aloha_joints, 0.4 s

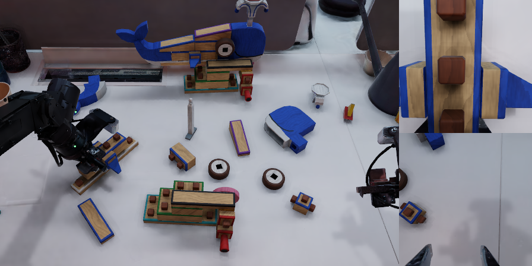R joints -10 74 60 -40 -9 -13, 343 -335 167, 57 5 -82, 10 -99 0, 40. L joints -4 121 97 -50 8 33, 462 246 48, 21 -17 -96, -61 -79 1, 31. Camera 6 2 707, 64 0 -77, 1 -100 1
[-0.063, 2.112, 1.685, -0.871, 0.140, 0.568, 0.35, -0.183, 1.289, 1.046, -0.700, -0.152, -0.226, 0.45]

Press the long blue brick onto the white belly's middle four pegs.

[-0.064, 2.122, 1.670, -0.839, 0.139, 0.565, 0.21, -0.183, 1.289, 1.046, -0.700, -0.152, -0.226, 0.44]
